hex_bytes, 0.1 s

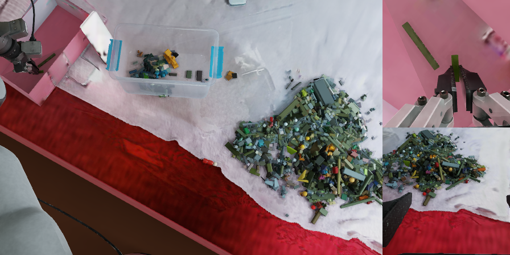R 402 1046 -14, 21 57 79, 97 -1 -25, 100. L -465 1249 554, 14 99 2, 21 -1 -98, 6. Camera 1274, 0 96 29, 100 0 0

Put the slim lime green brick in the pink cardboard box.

800800800800800800000801801822800800800FFF
